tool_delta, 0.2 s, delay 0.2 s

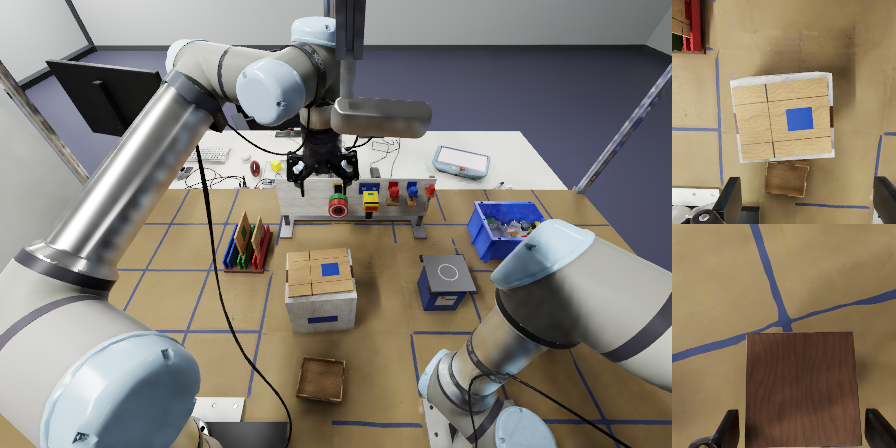R 634 852 394, 33 94 -10, -28 0 -96, 87. L -28 430 493, 0 100 0, 100 0 4, 87. Camera 926, 0 73 68, 100 0 0

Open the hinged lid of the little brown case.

R500500507500500500460 L500500500500500500501
